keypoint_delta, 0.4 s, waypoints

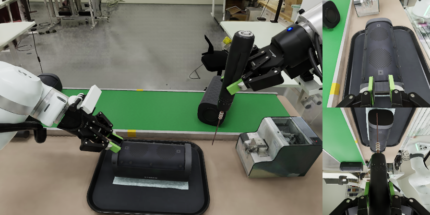R 158 252 412, -77 64 0, 0 1 -100, 37. L -126 461 419, 78 63 -6, -8 0 -100, 30. Camera 576, 1 62 79, 100 -1 0

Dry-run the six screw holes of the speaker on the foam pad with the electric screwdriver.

R562495513500501462500500536 L499506498497502495498502504
